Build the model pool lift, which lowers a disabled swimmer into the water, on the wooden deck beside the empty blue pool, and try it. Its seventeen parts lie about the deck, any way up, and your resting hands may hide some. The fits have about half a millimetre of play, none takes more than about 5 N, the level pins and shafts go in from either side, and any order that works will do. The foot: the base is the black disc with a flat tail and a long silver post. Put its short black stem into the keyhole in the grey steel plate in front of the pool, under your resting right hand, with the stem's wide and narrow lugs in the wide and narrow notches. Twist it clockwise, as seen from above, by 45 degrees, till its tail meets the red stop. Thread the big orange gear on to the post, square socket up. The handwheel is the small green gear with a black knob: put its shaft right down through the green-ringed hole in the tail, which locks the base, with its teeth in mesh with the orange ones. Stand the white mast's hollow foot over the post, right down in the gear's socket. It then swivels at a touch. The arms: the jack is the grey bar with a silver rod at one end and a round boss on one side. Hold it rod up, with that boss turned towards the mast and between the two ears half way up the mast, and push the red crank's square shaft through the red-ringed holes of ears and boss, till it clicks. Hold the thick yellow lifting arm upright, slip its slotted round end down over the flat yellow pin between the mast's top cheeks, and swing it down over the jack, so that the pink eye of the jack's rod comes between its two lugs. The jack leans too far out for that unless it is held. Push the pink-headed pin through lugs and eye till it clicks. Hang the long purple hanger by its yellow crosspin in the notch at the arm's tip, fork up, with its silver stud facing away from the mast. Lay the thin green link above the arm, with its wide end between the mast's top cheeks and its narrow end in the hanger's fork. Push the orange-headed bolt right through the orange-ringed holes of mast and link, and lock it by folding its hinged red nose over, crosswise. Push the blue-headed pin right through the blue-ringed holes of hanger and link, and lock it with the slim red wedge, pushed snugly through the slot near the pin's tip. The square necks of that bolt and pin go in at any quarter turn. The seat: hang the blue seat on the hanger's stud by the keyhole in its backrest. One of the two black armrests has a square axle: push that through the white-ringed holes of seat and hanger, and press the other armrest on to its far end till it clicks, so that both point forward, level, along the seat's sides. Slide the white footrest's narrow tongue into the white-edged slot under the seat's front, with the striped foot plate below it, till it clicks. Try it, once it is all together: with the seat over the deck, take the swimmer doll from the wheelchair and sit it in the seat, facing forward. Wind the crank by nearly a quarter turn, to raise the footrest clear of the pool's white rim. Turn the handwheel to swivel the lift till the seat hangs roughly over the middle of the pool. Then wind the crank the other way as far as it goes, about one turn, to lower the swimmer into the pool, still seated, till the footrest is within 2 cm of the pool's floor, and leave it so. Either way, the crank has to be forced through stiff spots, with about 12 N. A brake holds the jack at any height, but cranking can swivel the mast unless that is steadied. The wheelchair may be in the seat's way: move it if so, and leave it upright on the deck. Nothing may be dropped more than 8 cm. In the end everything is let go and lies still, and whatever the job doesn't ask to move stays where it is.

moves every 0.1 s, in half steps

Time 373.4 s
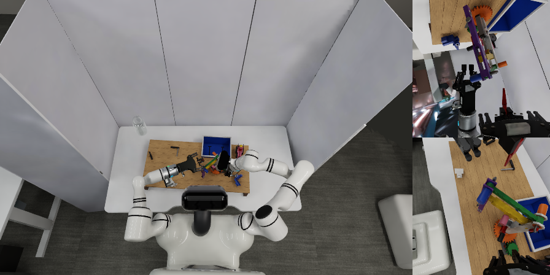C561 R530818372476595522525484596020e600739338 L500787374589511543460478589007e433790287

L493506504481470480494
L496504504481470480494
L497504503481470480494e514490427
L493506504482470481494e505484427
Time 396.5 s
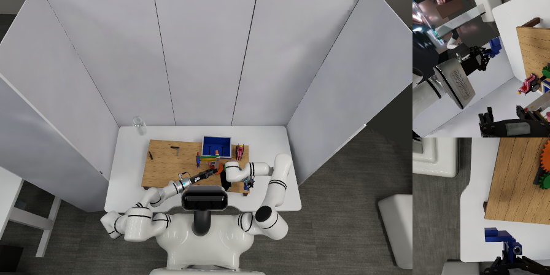C561 R567822358544589515488490599007e583743347 L515801366588509547471588537051e406779291

R492474497506526500494e481470515 L535498500470508479500
R493476498506526500494e484462515 L538496497470508479500
R494472503508526500494 L537498496470510479500
R493470501508530500494 L535498497470510479500
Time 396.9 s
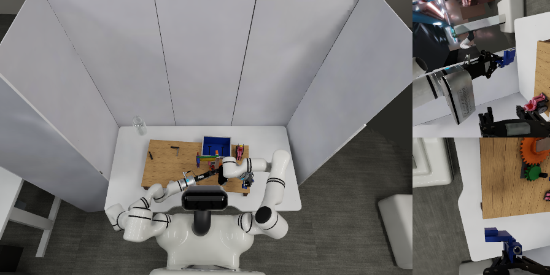C561 R565817357546588510508484598007e579738349 L522801365591506540486598516051e409779298

R492468500508534500494 L535496497470508479500
R489470500507536502494e483460511 L538496497470508476500e532514522
R489472497507536502494e484452509 L538496497470510476500
R489470502510536502494 L534494498472508479500
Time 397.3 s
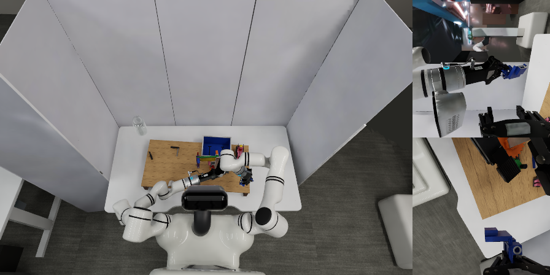C561 R563811357546589503535479591007e576732351 L529802365594500534502600494051e414781304

R487472501507536502494 L531494498475508482500
R487474501507536502494 L530498497475508482500
R486478499507536502494e490464504 L530496497475508482500
R486480499506536503494e491460503 L520496495486504491500
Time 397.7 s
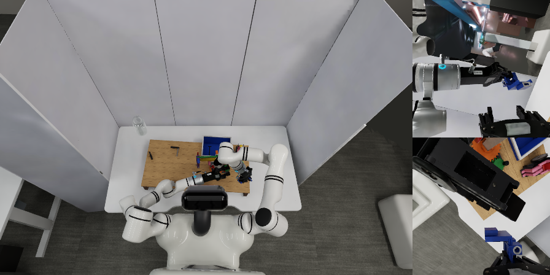C561 R560807356545589494558476578007e574728352 L534802365595495530513596477051e419782308

R484478504507538504494 L507496496
R484482501508538503494 L501498499
R483484499506536503494
R483486499504536504494
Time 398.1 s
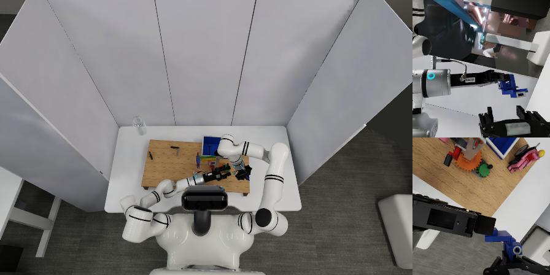C561 R557804356540591487578474558007e574724352 L534801365595495530513596476051e419782308

R483488499507538504494e501474499
R483488499507538504494e503472497
R480488502505536506494
R482490501505536506494
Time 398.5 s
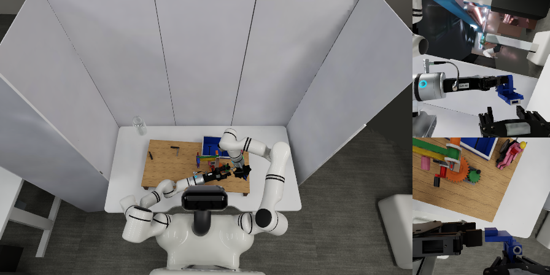C561 R553802356532593481591475533007e574721351 L534801365595495530513596476051e419782308

R479490501505538506494
R482490501505538506494
R482490501505536506494
R489494500501520504494
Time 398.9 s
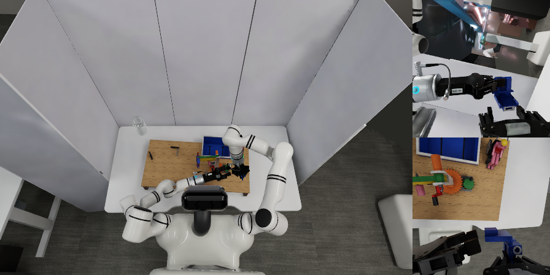C561 R549800356524595478597477508007e576720351 L534801365595495530513596476051e419782308

R492494500501518504494
R489494500503524503494
R489494500503524503494
R492496500503512503494e507488496
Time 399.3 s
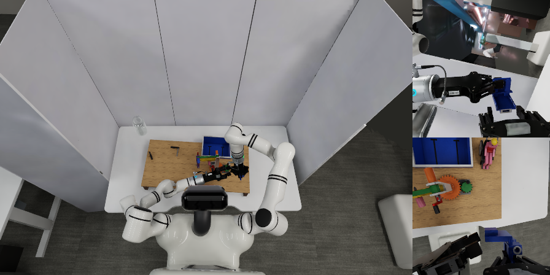C561 R547799356519595476598479493007e578719350 L534801365595495530513596476051e419782308

R494496500503512503494e507486496
R492492500503518503494
R490492501503522503494
R492496500503514503494
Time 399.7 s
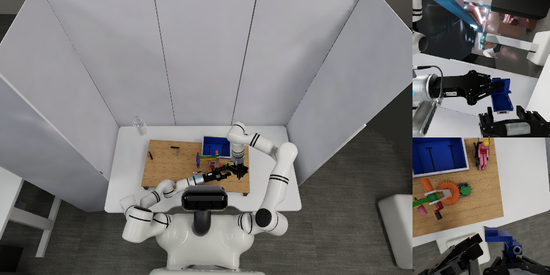C561 R546798356514596476596481481007e579717350 L534801365595495530513596476051e419782308

hold
hold
hold
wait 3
L514500503
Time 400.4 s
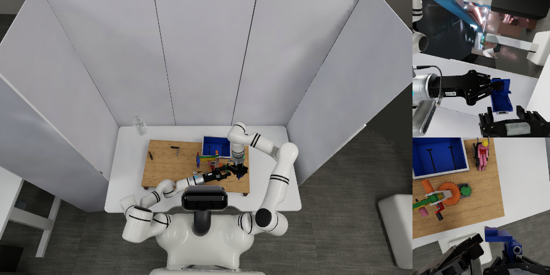C561 R545798356513596477596482480007e580717349 L535801365595495530513596476051e420783308

L525500507
L527498508
L521498508
L518498508
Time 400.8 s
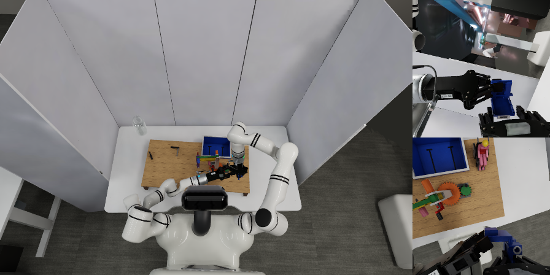C561 R545798356513596477596482480007e580717349 L539801366595495530513596476051e423783310

L517498506
L514498506
L508498503
L508498503
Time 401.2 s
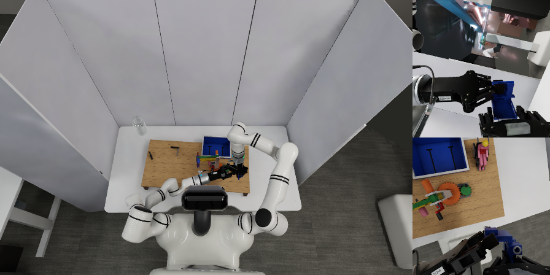C561 R545798356513596477596482480007e580717349 L541801367595495530513596476051e425783311

L510500505
L513498505
L508498503501500499491
L504498502501500499491
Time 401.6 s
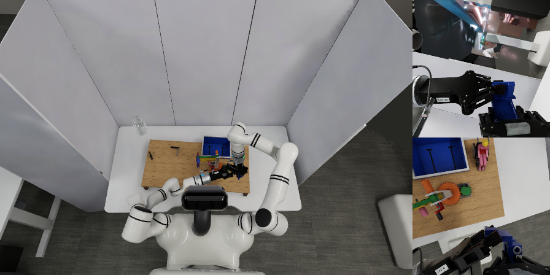C561 R545798356513596477596482480007e580717349 L543801367595494530513596476046e426784311

L501498501501500499494
hold
hold
hold
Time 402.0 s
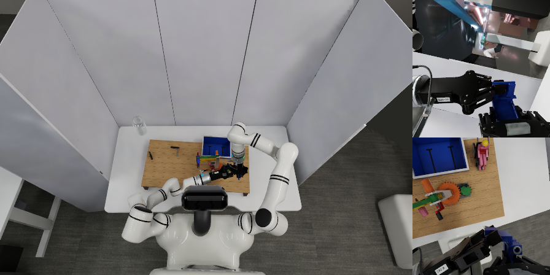C561 R545798356513596476596482480007e580717349 L543801367595494530514596477043e427784311

L501500501501500501460
L501500501500500500460
L500502500500500500460
L500502500500500500460
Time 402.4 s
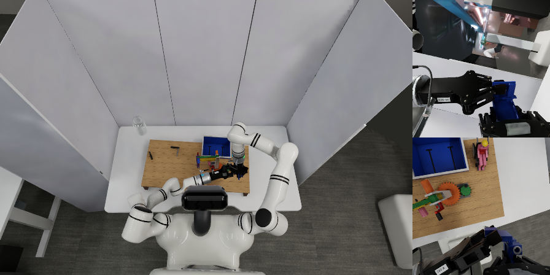C561 R546798356513596477596482480007e580717349 L543801367595494530514596477042e427784311

L500502500500500500460
hold
hold
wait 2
R500500500500500500514
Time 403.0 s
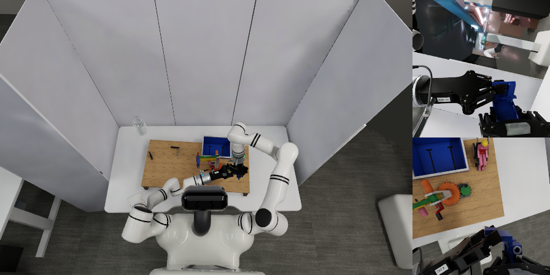C561 R546798356513596477596482480007e580717349 L543801367595494530514596477042e427784311

R500502500500500500508
R500500500500500500506
R501496499 L501494499
R498478504 L501494499
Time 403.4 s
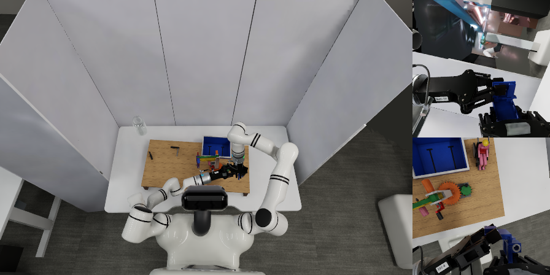C561 R545797356513596476596482480015e579717349 L543801368595494530513596477042e427784311

R497460511 L501496499
R495448515
R494446514
R495466510
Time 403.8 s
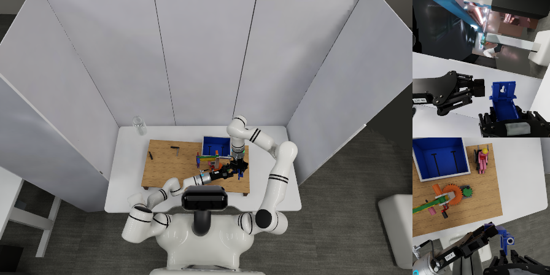C561 R544788358513596476596482480015e577713349 L543801368595494530513596477042e427784311

R498488504
hold
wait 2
L482500478492506500490
L466498458483512499490
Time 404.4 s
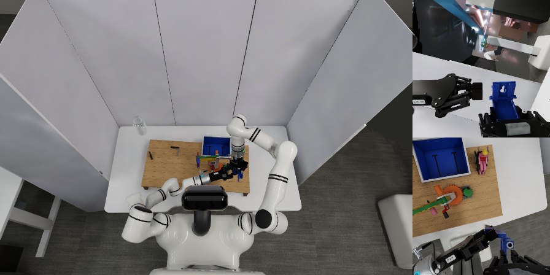C561 R544787358513596477596482480015e576712349 L541800364596494527514595472042e424783311

L452502452479516501490
L449504449477516499490
L464504468487510501490
R498526515503516500505 L470502471487510501490
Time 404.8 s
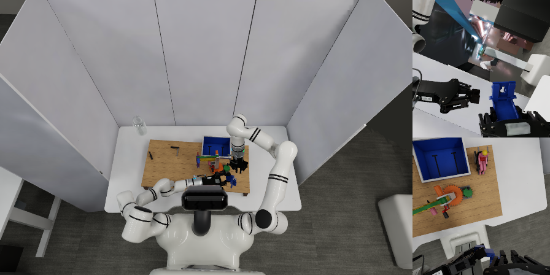C561 R544788359513596477596482477016e576712349 L533801355598497518510590458042e414778312

R495552532507532499505e500514503 L466498461483512499490
R496540523504522499500e500508503 L475500474490508498490
R491536522506520500500 L481502482492506500490
R490552531508530500500 L480502478489508500490
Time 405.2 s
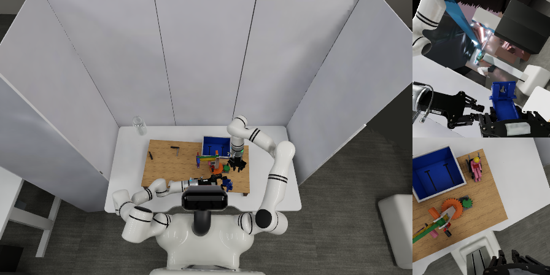C561 R543797365509597479589483458019e576715350 L529801349599497512508586449042e410775312

R496540523506520500500 L484498482494506500490
R495540521506522500500 L493500496
R492554532507532499500
R496540523503520500500
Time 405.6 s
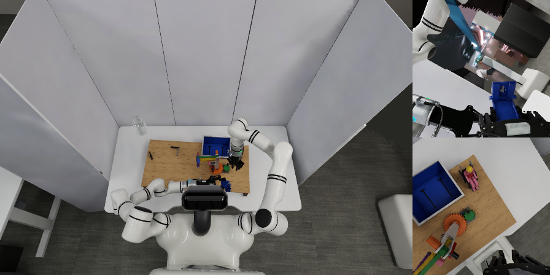C561 R542806370506598482580485442019e576719351 L528800348599497510507585448042e409774313

R494542522504520502500
R492554532508532500500
R496540520504522499500
R494540520506520500500
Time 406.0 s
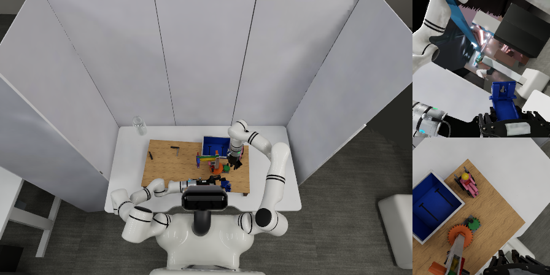C561 R541814375503599486569488428019e575724351 L527800348599497510507585448042e409774313

R492554532508530500500
R496542520504520499500
R494542520504520499500
R492554532508532500500
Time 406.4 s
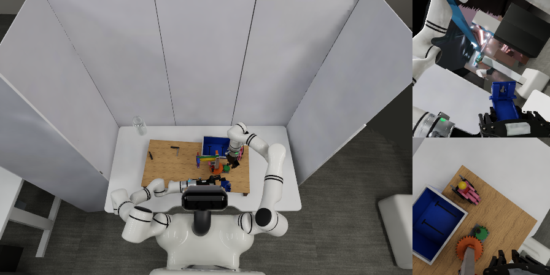C561 R539823381501600490554491416019e574729352 L527800348599497510507585448042e409774313

R495540521506520500500e494534500
R494540520504520499500e489536500
R492550527506528500500
R492542518506520500500
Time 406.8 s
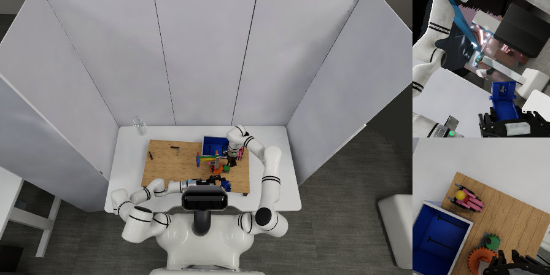C561 R538831386500600495538495408019e571735352 L527800348599497510507585448042e409774313

R495534515504516499500
R495534518503518500500
R495532515503516500500
R495526510503514500500
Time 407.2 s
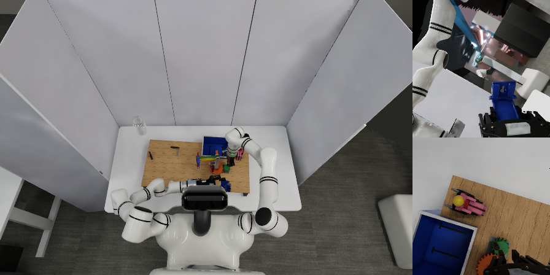C561 R538837390500600497527497404019e568739352 L527800348599497510507585448042e409774313

R497516506503508500500
R500514506503506500500
R498514507503506500500
R498516507501506499500
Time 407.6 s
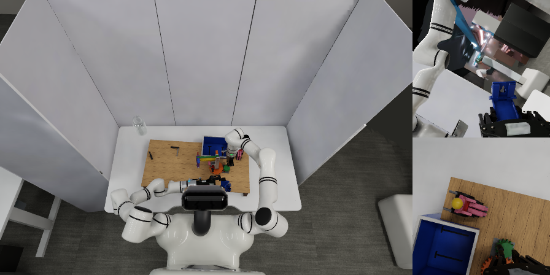C561 R537839391500600499521499402019e567740352 L527800348599497510507585448042e409774313

R498514504501506499500
R497512506501506501500
R497512506501504501500
R498510504500504500500
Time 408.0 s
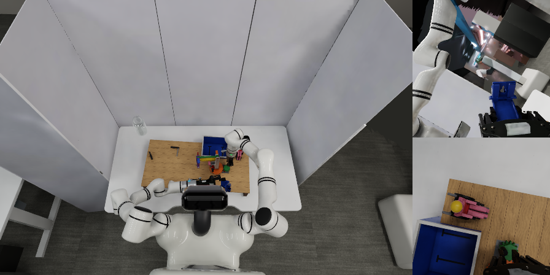C561 R537842393500600500517500402019e566742351 L527800348599497510507585448042e409774313

R496506501
R497502500
R496502498
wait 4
R497512500
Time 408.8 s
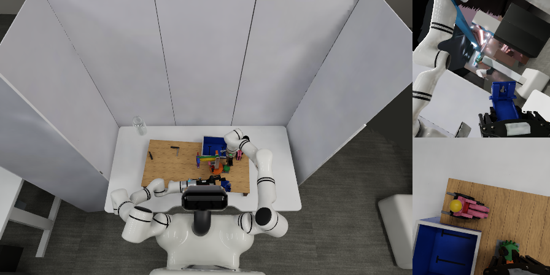C561 R537843393500600500517500401019e564742351 L527800348599497510507585448042e409774313

R497522500
R499522499
R501518499
R503516500
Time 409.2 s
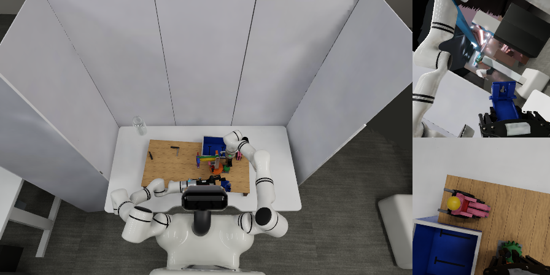C561 R536846393499600500517500401019e562745351 L527800348599497510507585448042e409774313

R501516499
R503512497
R504510499
R504512502
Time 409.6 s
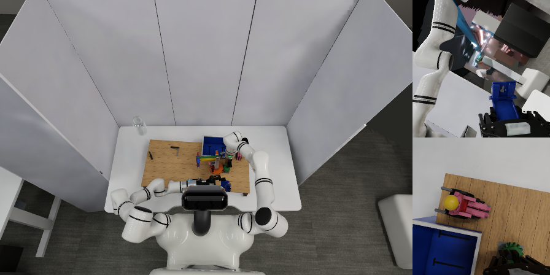C561 R536848393500600500517500401019e562746350 L527800348599497510507585448042e409774313

R503512500
R499508499500500500493
R501506499501500499493
R503504500501500499482
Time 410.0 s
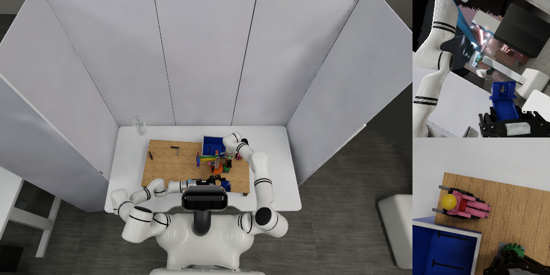C561 R536849393500600500517500401013e561747350 L527800348599497510507585448042e409774313

R503502500500500500486
R504500502500500500488
R503500500500502500488
R503500500500500500489
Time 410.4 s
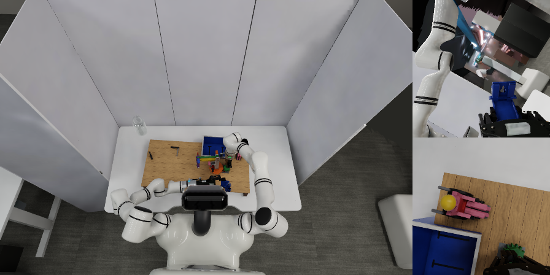C561 R536850393500600500517500401012e561747350 L527800348599497510507585448042e409774313

hold
hold
hold
hold
R504500499
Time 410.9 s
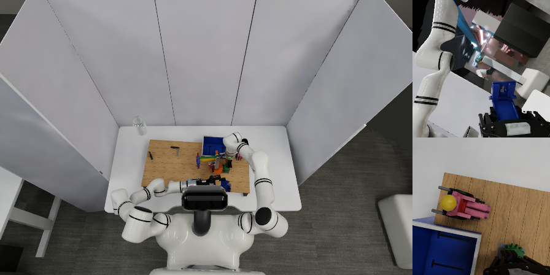C561 R536850393500600500517500402012e562747350 L527800348599497510507585448042e409774313

R506500497
R509500495
R510500493
R509500495
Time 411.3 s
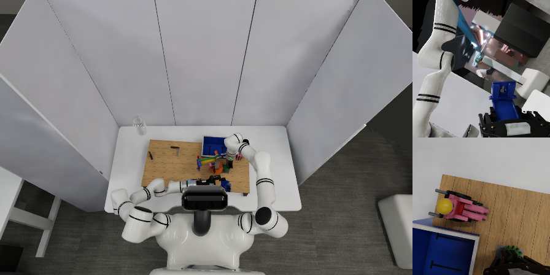C561 R538849392499600500517500402012e564746350 L527800348599497510507585448042e409774313

R507502496
R506502495
R506500495
R506500497
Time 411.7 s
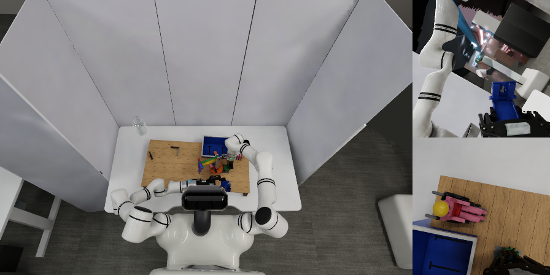C561 R538850391499600500517500402012e566746350 L527800348599497510507585448042e409774313

hold
hold
hold
R501500499500500500514
R501500499500500500508
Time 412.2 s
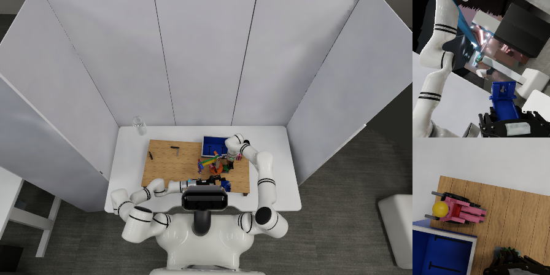C561 R539850391500600500517500402017e566746350 L527800348599497510507585448042e409774313

R499500499500500500506
R494498497
R494498497
hold
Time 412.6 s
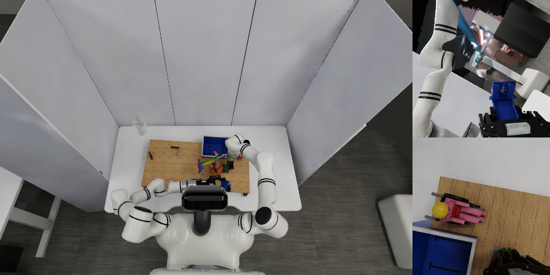C561 R539849391500600500517500401020e567746350 L527800348599497510507585448042e409774313

hold
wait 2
R499474499 L499480514
R499450499 L499460531
R492436486502502514500 L496446542
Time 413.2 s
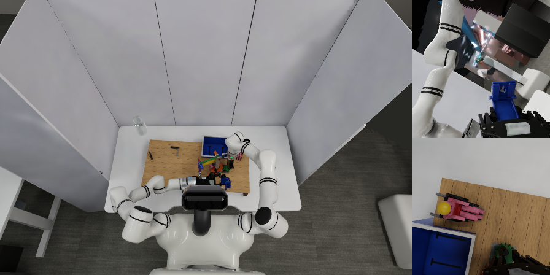C561 R537843389497600500517500401020e571742350 L527795352599497510507585447042e407771315

R484432471502502528500 L494446544500498500490
R493436463502502531500 L472460534489494502490
R494440464502506531500 L451478527476490503490
R495460472502504523500 L455494520480492505490
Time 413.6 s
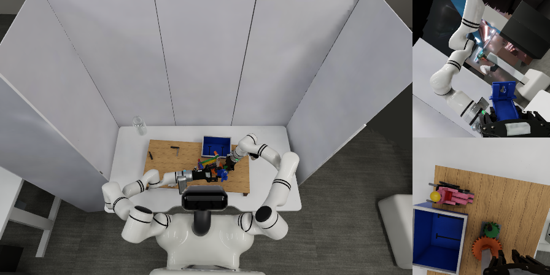C561 R534831382476597501516505401020e590737345 L521788358599500514509579439042e401764317

R497460473502504523500 L454506507480492505490
R486450464500502530500 L446514495474490505490e463482460
R494460473499504523500e552508459 L455518498479490503490e472490464
R495462472501504521500e550512454 L455520496481490504490
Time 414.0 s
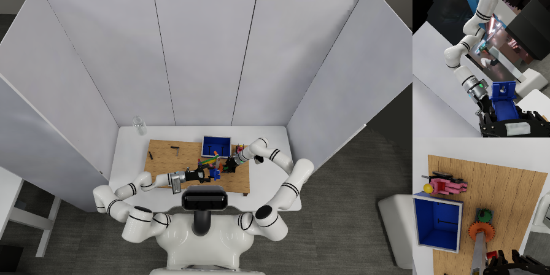C561 R531822376460591502513508401020e601737337 L512791358598505520511568428042e395760312

R487454460502502528500 L448520491474488502490
R491464467501504524500 L456520494479490503490
R493464469499504525500 L455526496477490505490
R482454460500504533500 L445530494472488505490
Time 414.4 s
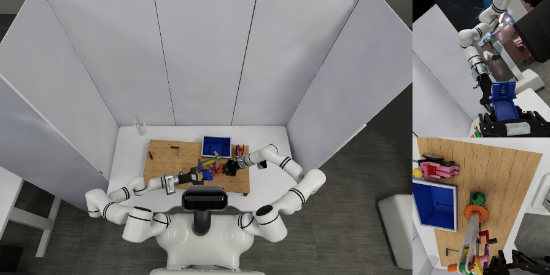C561 R527813368442581503510512401020e610739327 L502795357596512526516555418042e390756306

R491472470499504523500 L458524496481490504490
R494478470501504521500 L460524499481490504490
R483468464502504531500 L451534497473488503490
R490482469499504523500 L459530500480490505490
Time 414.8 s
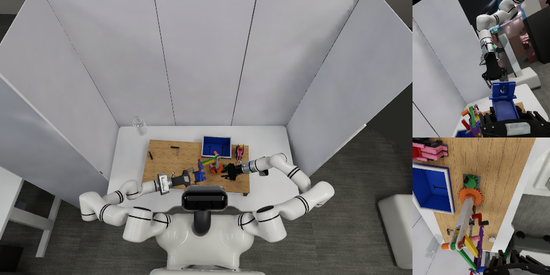C561 R525807361429570505507514401020e616743315 L493801357593519531521542411042e386752302

R490488469498504521500 L462532503481490506490
R482478463500502530500 L455542504476486506490
R487486468498504524500 L463536504480488505490e493494484
R486492470498504524500 L464540506481488506490
